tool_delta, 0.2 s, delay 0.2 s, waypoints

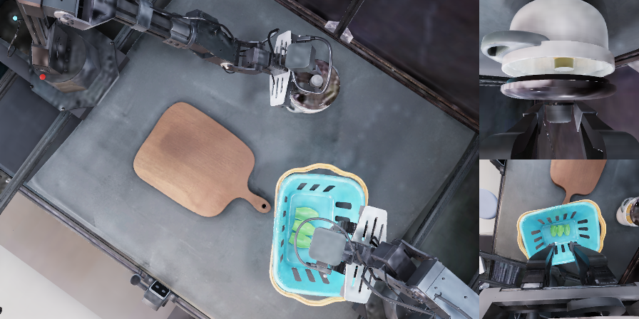R 170 709 -92, -34 93 11, 27 -1 96, 29. L 166 813 240, 87 49 -10, 11 0 99, 32. Camera 912, 0 100 8, 100 0 0

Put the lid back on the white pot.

R501500499500499500501 L511500504500501500488
